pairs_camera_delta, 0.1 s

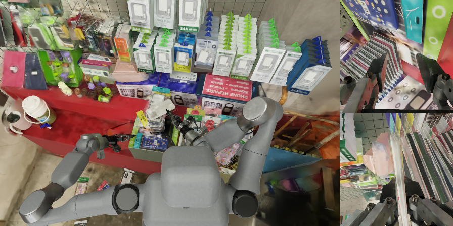R -15 -8 1171, -60 -61 52, 11 58 81, 13. L -234 139 1283, 66 -9 74, -75 0 67, 40. Camera 1512, -2 -48 -88

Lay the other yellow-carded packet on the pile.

R: position x=+0 y=+0 z=+0 rotation rx=-0.1 ry=+0.2 rz=-0.1 grip=-12 | L: position x=+0 y=+0 z=+0 grip=-1
